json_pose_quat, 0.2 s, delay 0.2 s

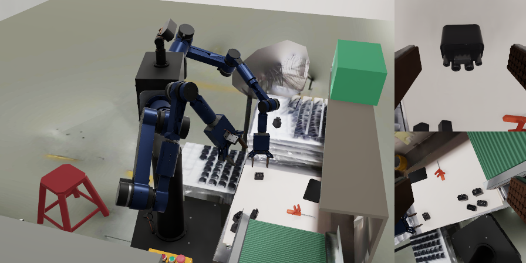R 293 -460 512, 55 8 -83, -53 -74 -42, 75. L 450 23 70, 1 -29 -96, 100 -1 1, 70. Base. Camera 185 -1535 1352, -4 82 -56, 100 4 0
{"right": {"position": [0.293, -0.460, 0.512], "rotation": [0.137, -0.898, 0.332, -0.255], "gripper": 0.075}, "left": {"position": [0.450, 0.023, 0.070], "rotation": [0.105, 0.703, 0.696, -0.100], "gripper": 0.070}, "base": [0.000, 0.000, 0.000]}

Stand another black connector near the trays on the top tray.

{"right": {"rotation": [0.138, -0.897, 0.333, -0.255]}, "left": {"position": [0.451, 0.019, 0.067], "rotation": [0.107, 0.698, 0.701, -0.102], "gripper": 0.075}}
